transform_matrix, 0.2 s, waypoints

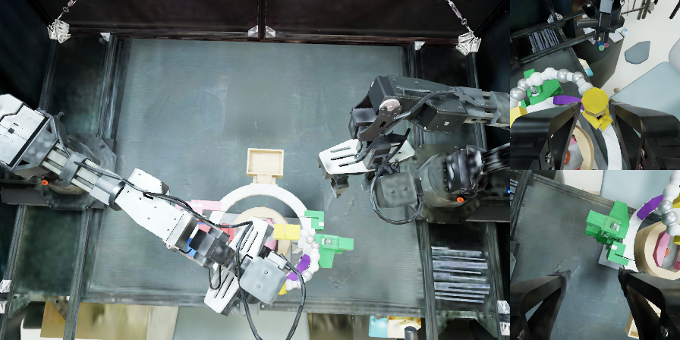R -91 -174 317, -41 0 -91, -28 95 12, 48. L -259 -40 312, -32 -64 -70, -89 46 -1, 30. Camera -254 -10 1008, 27 1 -96, 4 -100 0
right matrix: -0.870 -0.275 -0.408 -0.091 -0.301 0.954 -0.003 -0.174 0.390 0.120 -0.913 0.317; gripper: 0.048
left matrix: -0.323 -0.890 -0.323 -0.259 -0.621 0.457 -0.637 -0.040 0.714 -0.006 -0.700 0.312; gripper: 0.030

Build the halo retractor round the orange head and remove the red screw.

right matrix: -0.714 -0.681 -0.163 -0.108 -0.699 0.709 0.099 -0.175 0.049 0.185 -0.982 0.297
left matrix: -0.322 -0.888 -0.328 -0.260 -0.628 0.459 -0.628 -0.040 0.708 0.004 -0.706 0.306; gripper: 0.000
